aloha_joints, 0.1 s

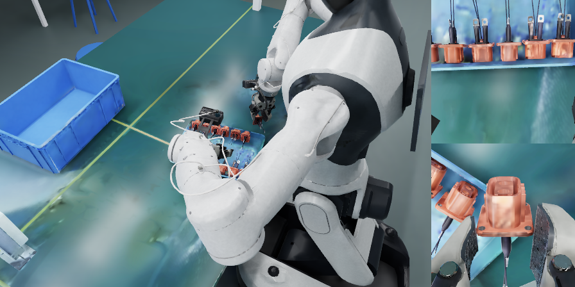R joints 12 -49 -39 -131 130 30 -59, 249 -141 90, 15 0 -99, -70 -71 -11, 39. L joints -11 -9 33 -126 35 -30 -14, 282 158 190, 11 -71 -70, -99 -15 0, 100. Camera -48 752 980, 32 -58 -75, -88 -48 0
[-0.188, -0.154, 0.572, -2.201, 0.613, -0.519, -0.237, 0.83, 0.212, -0.855, -0.683, -2.291, 2.261, 0.527, -1.036, 0.32]

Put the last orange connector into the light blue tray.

[-0.204, -0.144, 0.561, -2.186, 0.596, -0.550, -0.244, 0.83, 0.155, -0.882, -0.649, -2.315, 2.339, 0.339, -1.138, 0.21]
